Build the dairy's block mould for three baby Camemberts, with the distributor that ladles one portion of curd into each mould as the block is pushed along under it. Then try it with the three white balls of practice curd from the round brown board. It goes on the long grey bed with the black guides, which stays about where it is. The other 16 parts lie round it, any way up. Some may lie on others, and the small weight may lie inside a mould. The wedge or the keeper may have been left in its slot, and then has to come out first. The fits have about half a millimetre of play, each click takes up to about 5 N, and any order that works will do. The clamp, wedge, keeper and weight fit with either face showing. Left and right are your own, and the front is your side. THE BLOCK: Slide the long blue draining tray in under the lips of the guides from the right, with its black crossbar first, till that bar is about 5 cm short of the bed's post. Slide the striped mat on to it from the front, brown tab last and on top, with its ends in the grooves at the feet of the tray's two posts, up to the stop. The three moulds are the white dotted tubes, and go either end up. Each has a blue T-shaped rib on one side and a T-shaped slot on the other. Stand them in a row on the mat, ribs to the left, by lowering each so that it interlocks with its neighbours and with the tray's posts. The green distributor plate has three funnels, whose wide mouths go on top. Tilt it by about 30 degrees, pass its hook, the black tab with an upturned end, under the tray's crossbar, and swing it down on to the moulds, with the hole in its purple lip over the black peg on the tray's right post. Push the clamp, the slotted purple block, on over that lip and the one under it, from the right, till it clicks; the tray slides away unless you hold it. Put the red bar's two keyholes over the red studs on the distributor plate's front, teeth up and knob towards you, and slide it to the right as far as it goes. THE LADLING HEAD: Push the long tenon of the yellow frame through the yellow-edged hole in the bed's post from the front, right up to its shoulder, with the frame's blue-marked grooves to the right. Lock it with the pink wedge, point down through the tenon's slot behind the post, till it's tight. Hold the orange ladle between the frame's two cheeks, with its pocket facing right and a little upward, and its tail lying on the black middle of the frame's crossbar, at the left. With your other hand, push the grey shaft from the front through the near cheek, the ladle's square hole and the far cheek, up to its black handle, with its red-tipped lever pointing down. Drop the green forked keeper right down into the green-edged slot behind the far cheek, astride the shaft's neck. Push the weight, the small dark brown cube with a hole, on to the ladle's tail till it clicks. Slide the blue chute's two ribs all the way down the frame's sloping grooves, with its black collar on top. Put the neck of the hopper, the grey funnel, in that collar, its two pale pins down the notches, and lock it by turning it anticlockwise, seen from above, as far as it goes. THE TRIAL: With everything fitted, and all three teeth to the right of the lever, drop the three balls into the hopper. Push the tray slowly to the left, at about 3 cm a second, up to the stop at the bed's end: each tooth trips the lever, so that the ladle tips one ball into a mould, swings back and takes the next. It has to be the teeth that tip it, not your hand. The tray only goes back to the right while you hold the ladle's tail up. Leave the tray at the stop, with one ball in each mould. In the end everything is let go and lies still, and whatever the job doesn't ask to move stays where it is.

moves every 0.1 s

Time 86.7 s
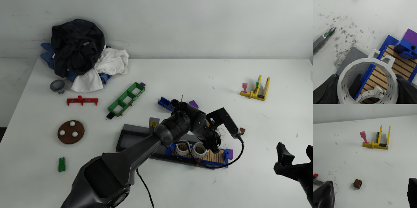C555 R587629308512541590599499487063 L547670335546587518536500407046

L525505468501513499490
L516509481500507499490
L510513489500504499490
L506512494
L505509496
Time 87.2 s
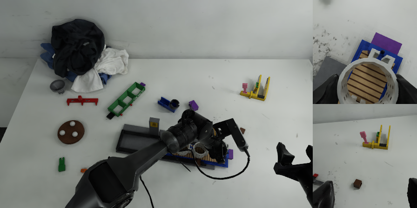C555 R587629308512541590599499487063 L553673328548587513525500403046

L504505497
L505503497
L504502496
L504502496
L504502497
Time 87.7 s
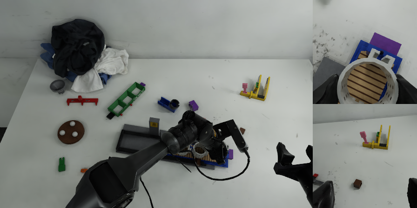C555 R587629308512541590599499487063 L553673327549586513525500403046

L503501498
hold
hold
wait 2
L498502502
L497503504500501499490
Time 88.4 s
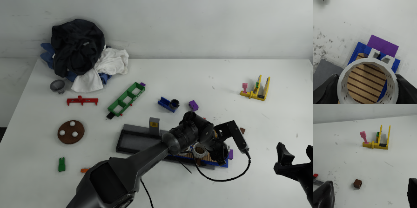C555 R587629308512541590599499487063 L554674327550586512524500403046

L497504503
L497504503
L498502504
L498502504
L498501504
L498501504
L498501503
L498501504
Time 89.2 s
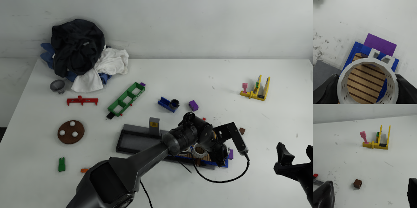C555 R587629308512541590599499487063 L554675326550586511522500403046

L498501504
L498500503
L498500502
L498499501
hold
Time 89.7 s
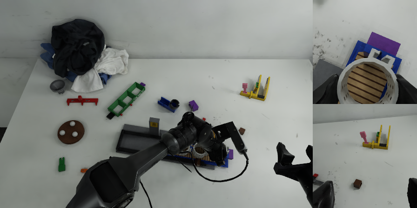C555 R587629308512541590599499487063 L554676327550586512523500403046

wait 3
L499499500
L499500499499500501490
hold
L500499500
L500498500
hold
L500501500
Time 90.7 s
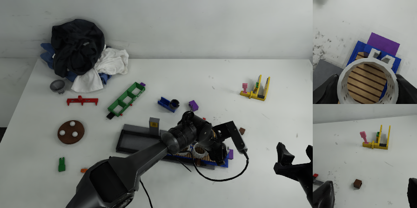C555 R587629308512541590599499487063 L554675327550586511523500403046

L500503501
L500504501500499500490
L500504501
L500504500
L500504501
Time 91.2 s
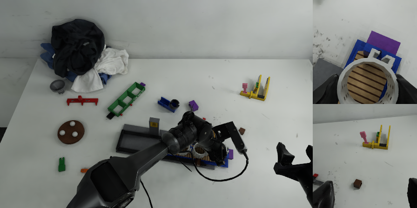C555 R587629308512541590599499487063 L553676327550586511523499403046

L501507501
L501509500
L501508500
L501510499
L501511499
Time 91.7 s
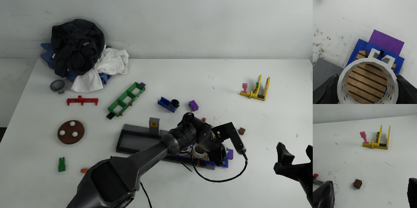C555 R587629308512541590599499487063 L553677327550586512524499403046

L501510499
L502511499
L502511499
L502510499
L501510499
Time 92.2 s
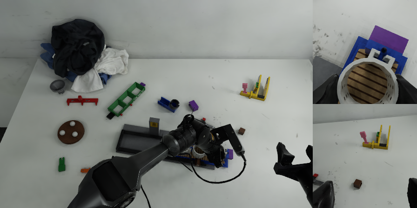C555 R587629308512541590599499487063 L553681327550586512524499403046

L501511499
L502509499
L502508499
L501507499
L501506500
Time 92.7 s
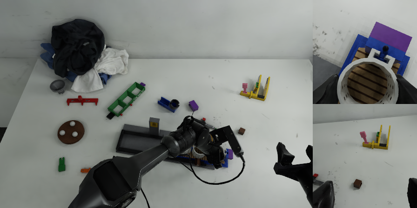C555 R587629308512541590599499487063 L553683327550586512524499403046

L501506500
L501506500
L502505499
L502505499
L501504499
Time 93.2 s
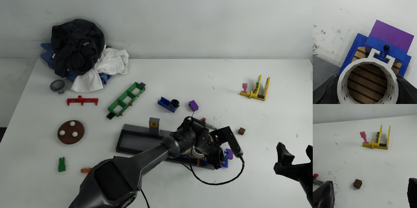C555 R587629308512541590599499487063 L553684327550586512524499403046

L501503500
L501503499
L501502499
L501502499
hold
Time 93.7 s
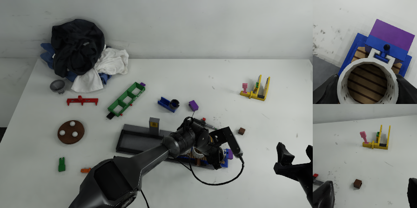C555 R587629308512541590599499487063 L553685327550586512524499403046

hold
L500499500
L500497500
L500497500
L500497500
L500498500500500500514
L500498500500500500513
L500498500500500500509
L500498500
